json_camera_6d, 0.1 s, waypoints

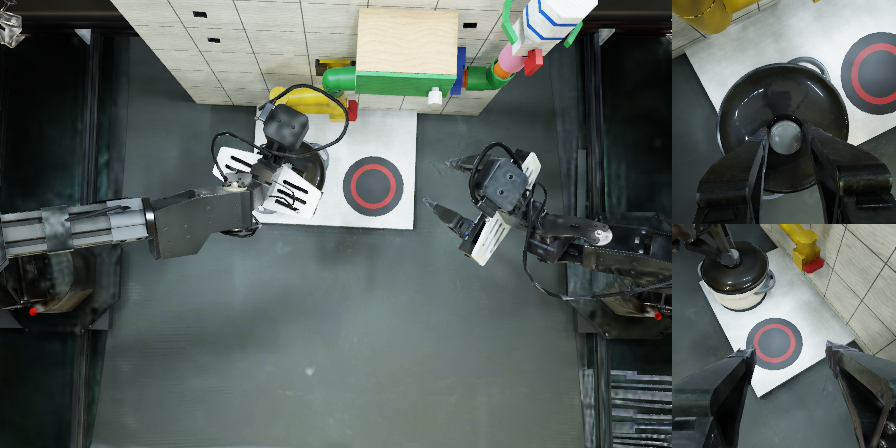R 146 -54 766, -70 -38 60, 53 -85 7, 52. L -77 -80 856, 21 -29 93, 90 42 -7, 26. Camera 949, -1 -9 -100
{"right": {"position": [0.146, -0.054, 0.766], "rotation": [-0.482, -0.367, -0.796, 0.525, -0.848, 0.073], "gripper": 0.052}, "left": {"position": [-0.077, -0.080, 0.856], "rotation": [0.375, -0.856, -0.355, 0.903, 0.424, -0.069], "gripper": 0.026}}

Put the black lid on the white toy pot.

{"right": {"position": [0.147, -0.052, 0.782], "rotation": [-0.513, -0.374, -0.773, 0.524, -0.849, 0.063], "gripper": 0.053}, "left": {"position": [-0.077, -0.079, 0.850], "rotation": [0.372, -0.858, -0.355, 0.902, 0.425, -0.081], "gripper": 0.019}}
